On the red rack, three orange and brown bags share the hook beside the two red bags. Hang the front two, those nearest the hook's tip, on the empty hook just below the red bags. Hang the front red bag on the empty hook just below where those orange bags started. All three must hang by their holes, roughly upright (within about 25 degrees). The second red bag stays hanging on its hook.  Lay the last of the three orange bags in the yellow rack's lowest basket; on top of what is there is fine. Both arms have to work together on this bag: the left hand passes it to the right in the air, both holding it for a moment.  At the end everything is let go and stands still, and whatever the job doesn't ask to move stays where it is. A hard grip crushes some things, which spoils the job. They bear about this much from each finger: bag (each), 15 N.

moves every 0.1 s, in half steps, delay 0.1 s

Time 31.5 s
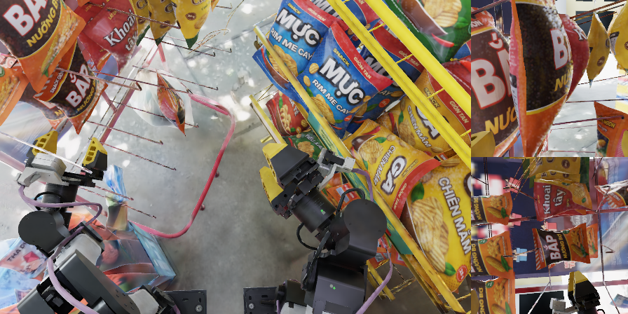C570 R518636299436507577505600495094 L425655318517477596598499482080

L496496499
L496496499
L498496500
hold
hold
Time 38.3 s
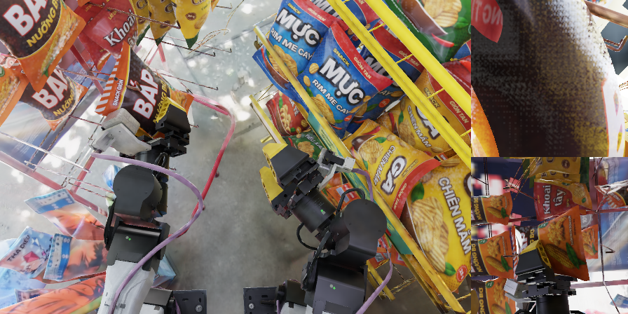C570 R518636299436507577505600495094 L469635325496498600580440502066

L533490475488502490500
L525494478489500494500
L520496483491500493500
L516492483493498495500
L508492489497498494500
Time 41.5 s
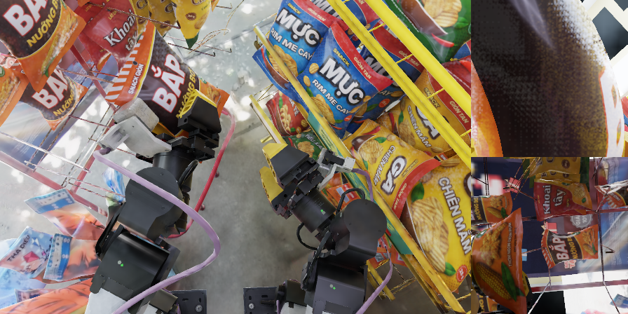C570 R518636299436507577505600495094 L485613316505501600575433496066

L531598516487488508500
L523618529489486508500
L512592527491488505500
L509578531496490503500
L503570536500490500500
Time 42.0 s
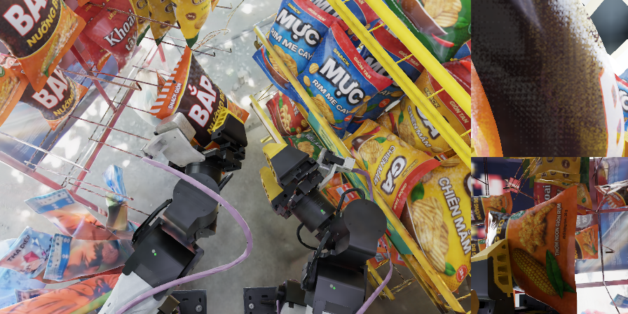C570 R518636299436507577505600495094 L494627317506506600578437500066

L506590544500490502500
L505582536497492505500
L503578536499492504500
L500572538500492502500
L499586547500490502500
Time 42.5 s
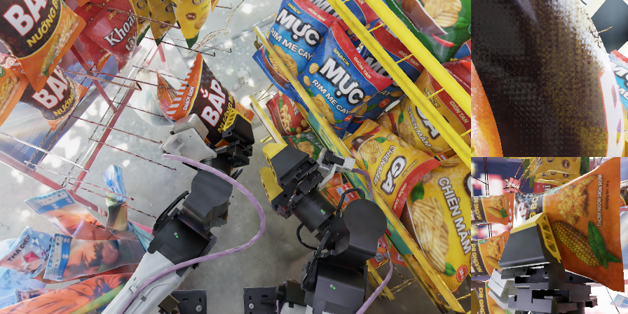C570 R518636299436507577505600495094 L498639323505506600578437500066

L495578537497490505500
L495578535499492504500
L493574535503492504500
L494590543501490504500
L493582533497492507500
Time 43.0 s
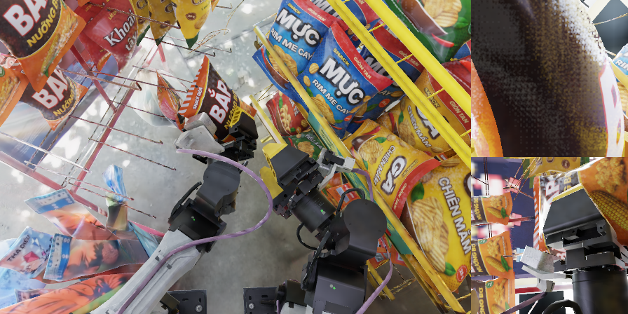C570 R518636299436507577505600495094 L500651331502505600578438501066

L493576531499492504500
L489572534502492502500
L488588540503490504500
L486584530497492505500
L478574530499492504500
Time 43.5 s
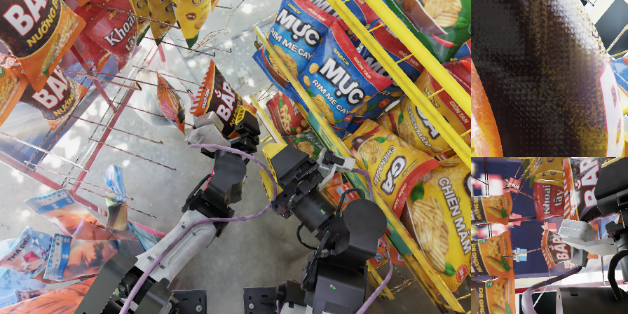C570 R518636299436507577505600495094 L502666338500505600580440503066

L474556530502490502500
L470560533501490504500
L476562530497492505500
L480548525498494502500
L481534521
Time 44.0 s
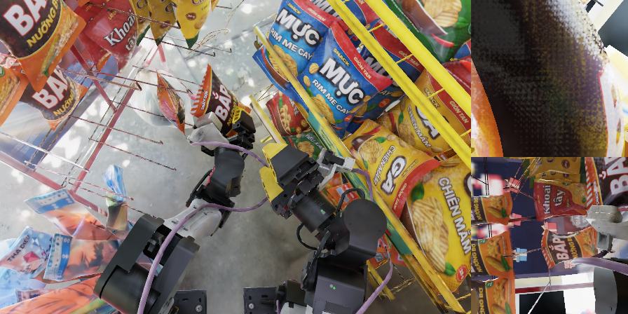C570 R518636299436507577505600495094 L500676344496505600580441506066

L478528517
L476526516
L474526516
L476530516497496505500
L476532514495496505500
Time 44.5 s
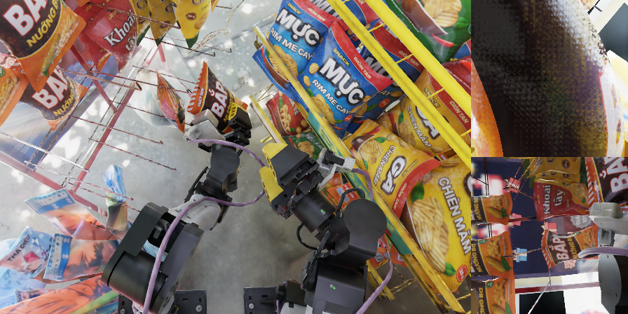C570 R518636299436507577505600495094 L497677347495502600580440505066

L478534513495498505500
L481530509492498503500
L485528506494498503500
L486528504492498503500
L488528502492496503500
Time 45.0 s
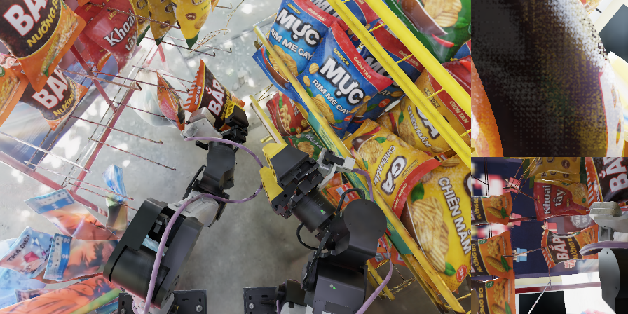C570 R518636299436507577505600495094 L496677348496502600580440505066

L486530502492496503500
L486530502492496503500
L486528502492496503500
L490520501494496503500
L494512499
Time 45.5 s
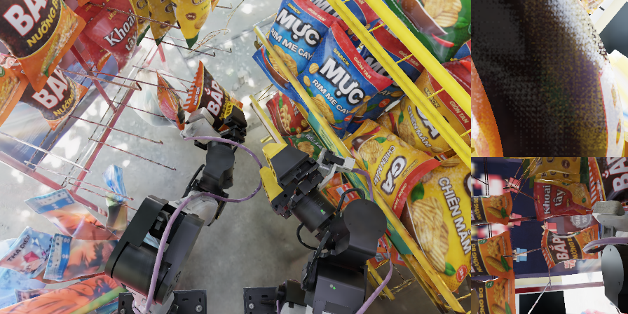C570 R518636299436507577505600495094 L495680349495503600580441506066

L498510498
L498508498
L500508498
L500506498
L500506498
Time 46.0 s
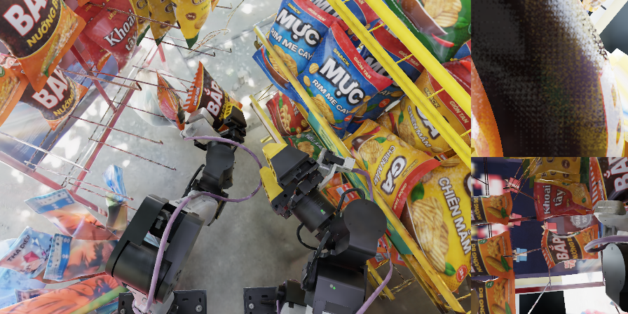C570 R518636299436507577505600495094 L495680349495504600580441507066

L498504498
L500504498
hold
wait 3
L492510499
L484518500
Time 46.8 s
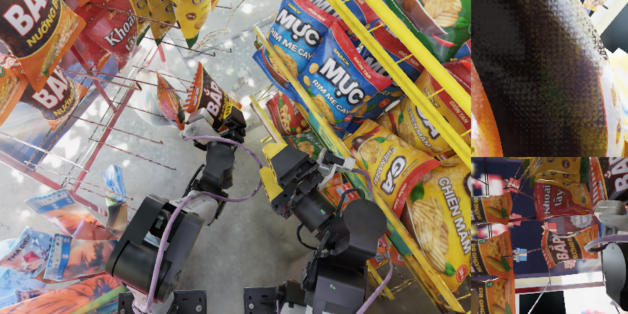C570 R518636299436507577505600495094 L494681349494505600581441508066

L484516500
L483506509
L486494512506504497500
L490488514508504497500
L490488514508504497500
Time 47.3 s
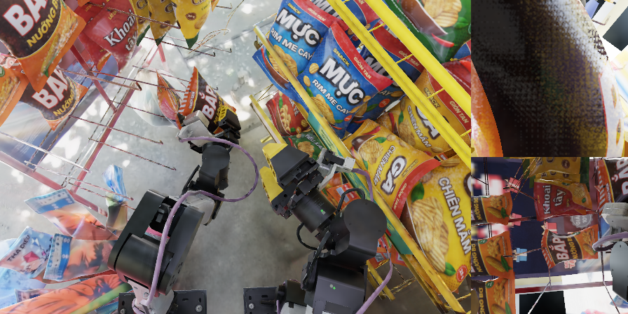C570 R518636299436507577505600495094 L491685349493508599581443510066

L488492516506502497500
L484494517506502497500
L486496514
L486500512
L487500510503496495500
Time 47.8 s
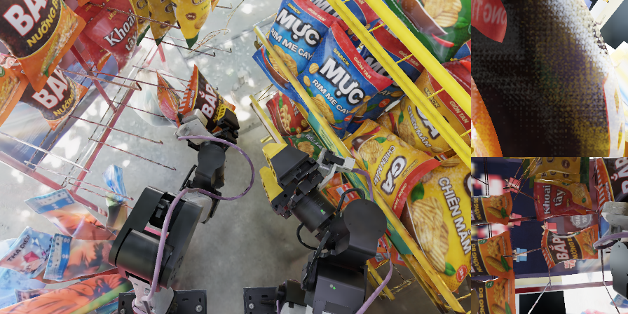C570 R518636299436507577505600495094 L491686350496506600582443506066

L487500508501496496500
L487500508
L487500508
L487500508
L487500508
L487500508
L489500506
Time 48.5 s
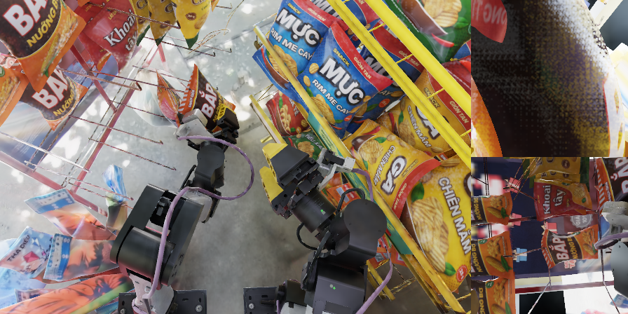C570 R518636299436507577505600495094 L491686351497505600581442506066

L490502503
L506496499
L516490498504504499500
L516488500504504499500
L512488500
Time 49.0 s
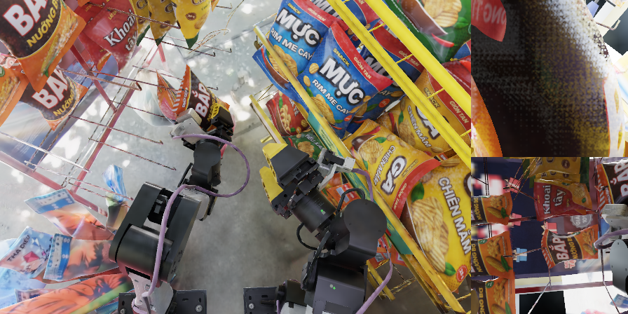C570 R518636299436507577505600495094 L487687352493507599580441510066

L510488501
L508490499
L506492499
L502492500
L500492500
L500492500
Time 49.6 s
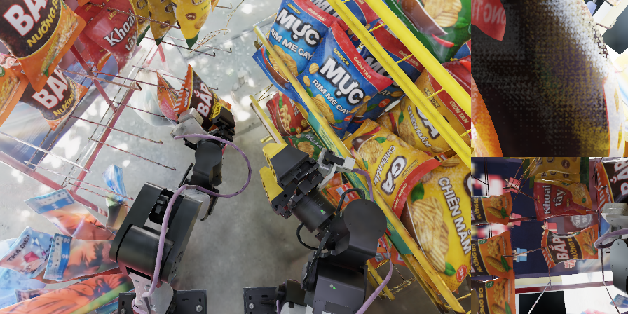C570 R518636299436507577505600495094 L488687352493506600580441509066

L500494500
L500496500
L500496500
hold
hold
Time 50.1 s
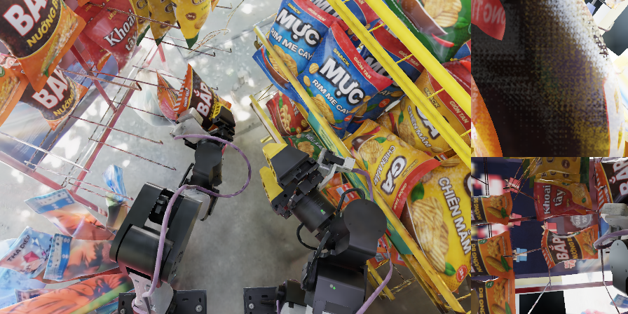C570 R518636299436507577505600495094 L488686352493505600580441509066

hold
L496510501
L492522499
L480530503503500510500
L474540504503500518500
L468544505502500524500
L464536503504500526500
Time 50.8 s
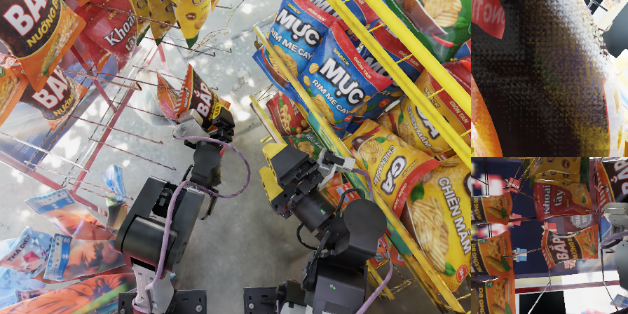C570 R518636299436507577505600495094 L487688353494502600582444506066

L472530500503500522500
L478528499503502520500
L485524496500502514515
L489522496498502510515
L491522495497500507509
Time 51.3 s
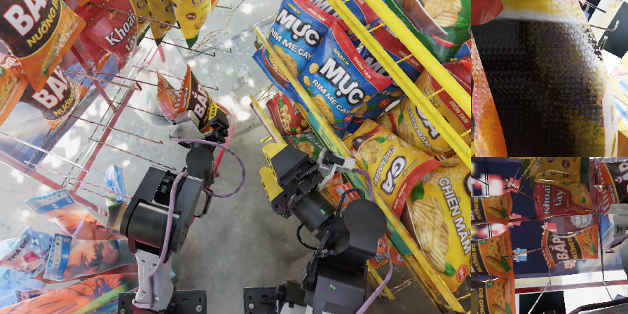C570 R518636299436507577505600495094 L483690354493496600588453504079

L493526495495502505500
L491530495492500503500
L491532495490500503500
L494530473486496502500
L497526452482494501500
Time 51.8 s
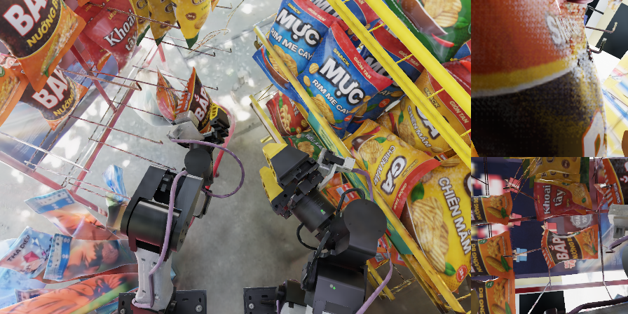C570 R518636299436507577505600495094 L483691353494497600589455504080

L506514430476486500500
L513488423473478496500
L525470422471472494500
L522478420465466493500
L493480410464468501505
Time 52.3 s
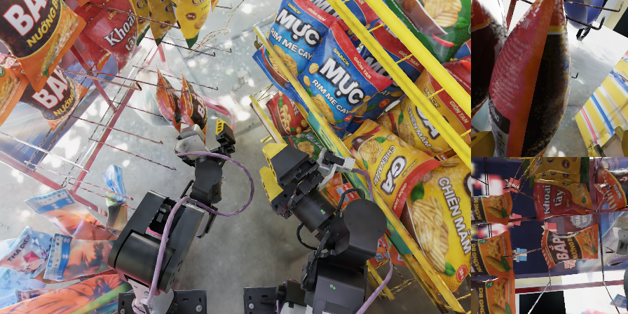C570 R518636299436507577505600495094 L489688340488511599588455516080

L465478398465470509505
L433458401476478518500
L419444407485484520500
L412438424492490526500
L410432441494496529500
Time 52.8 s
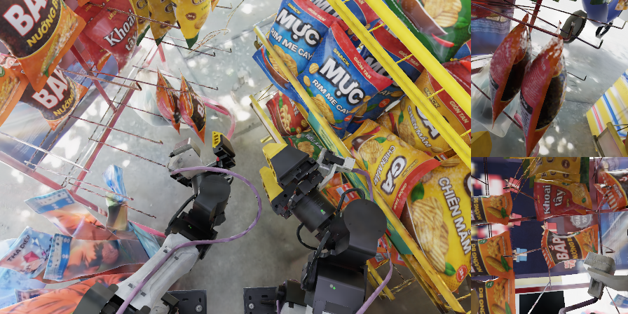C570 R518636299436507577505600495094 L483674324480516597587457525084

L402434464497500533500
L404438482497508533500
L417458500497512531505
L433470512496518527505
L452472519499522522500
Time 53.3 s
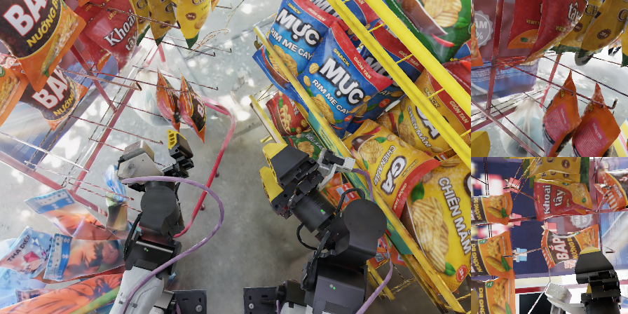C570 R518636299436507577505600495094 L458659320472508596591471529088

L452468519505524519500
L448460520509524517500
L448454520515522516500
L448456516518524515500
L449458514523524517500
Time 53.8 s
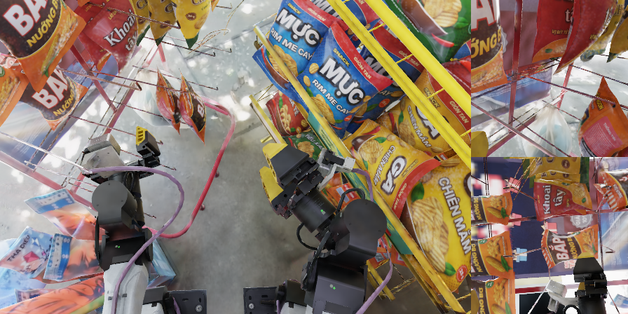C570 R518636299436507577505600495094 L443660322476508597594479525088

L445462510525524519500
L444468506525524520500
L446476502525524520500
L445478500526524522500
L445482500528524522505
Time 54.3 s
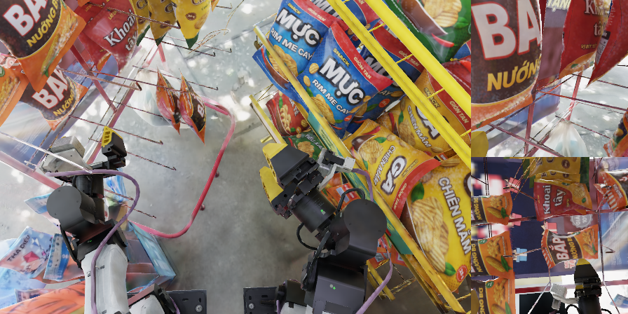C570 R518636299436507577505600495094 L426661323482499598597483517088

L450480501528524524505
L458470502528522524500
L476454504526520522500
L485448510525518520500
L486458514521516517500
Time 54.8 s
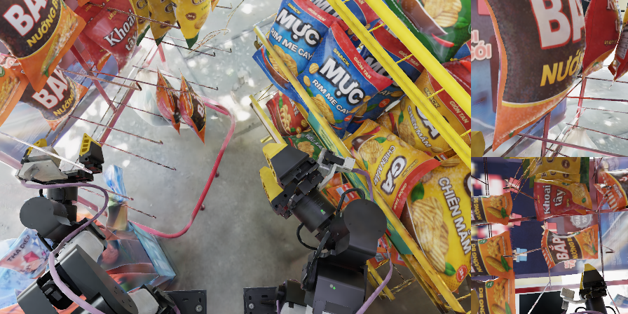C570 R518636299436507577505600495094 L413666323491489599599490508093

L480472517518512511500
L480480515513508506500
L485480510511508504500
L485478510510506502500
L483482509509506503500
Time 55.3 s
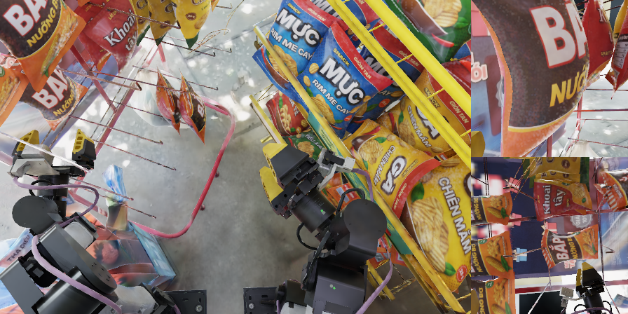C570 R518636299436507577505600495094 L410665326499482598600497500093

L483488511508504501500
L483492511506504499500
L487490508506502499500
L490488503
L492486501
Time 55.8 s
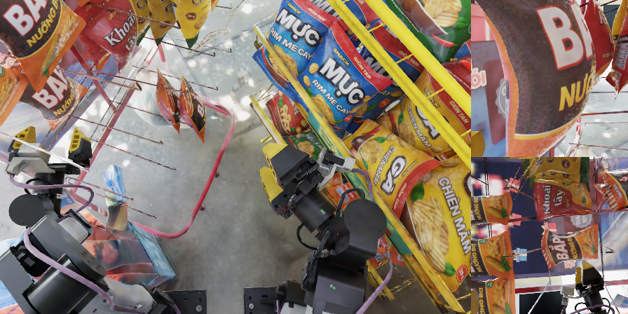C570 R518636299436507577505600495094 L408665327503479598600499497093

L492486501
L492490503
L492490503
L492492503
L494496501
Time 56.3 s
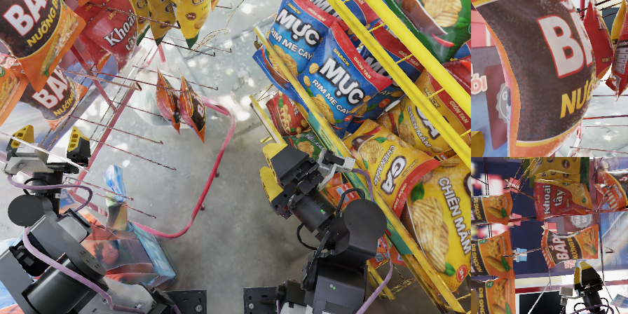C570 R518636299436507577505600495094 L408664327503477597600500497093

L496500501
hold
hold
hold
L490496528498502498500
L482492553498504498500
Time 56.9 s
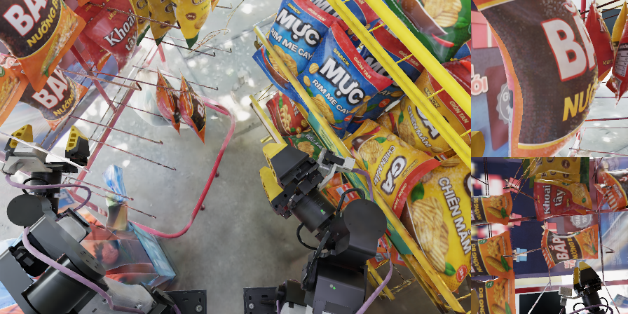C570 R518636299436507577505600495094 L407663327503477597600499497093

L488488571500510498500
L502498570497514496500
L515508562495516495500
L514508542495512497500
L513506534495510497500
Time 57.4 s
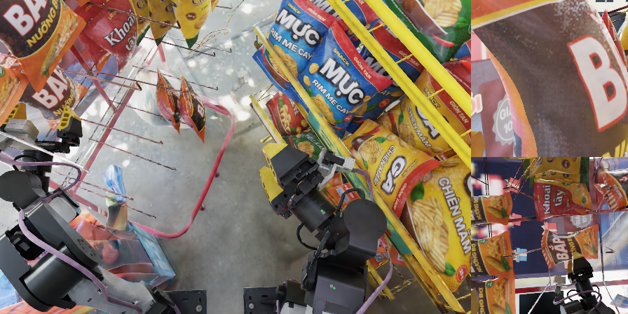C570 R518636299436507577505600495094 L404660338507476597600499492093

L515506532496510499500
L517506532496512499500
L519508530496512499500
L518510526496510499500
L518508524496510499500
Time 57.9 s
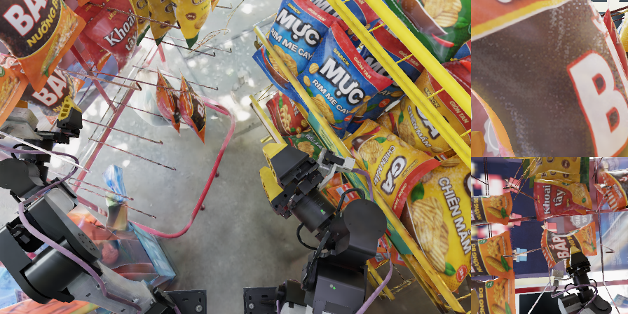C570 R518636299436507577505600495094 L404659343511476597599499489093

L518506524498508498500
L517506522498506498500
L515508518498506498500
L512508514
L510508513
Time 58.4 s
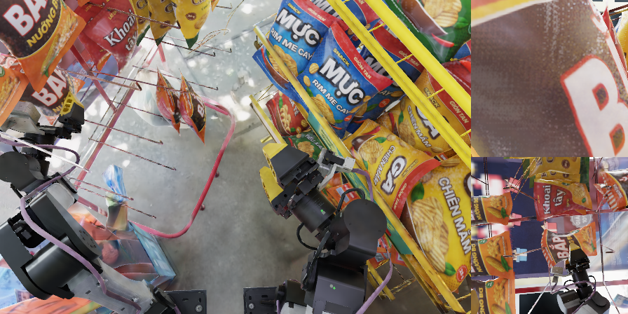C570 R518636299436507577505600495094 L405659346513477596599498487093

L510508511
L511506508498504500495
L511506508498504500495
L511506508498504500495
L511506506498502500495
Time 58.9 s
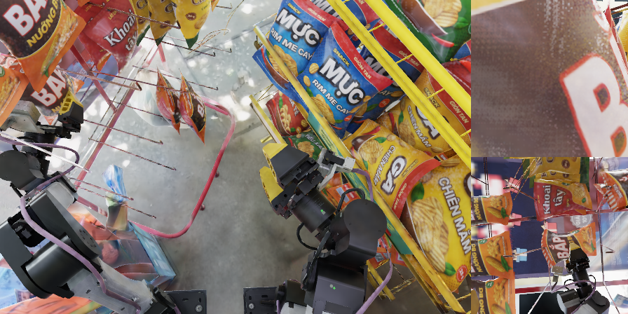C570 R518636299436507577505600495094 L405659347513477596599498486089

L509506505
L507506503
L506506501498502500507
L506506501
L504506501
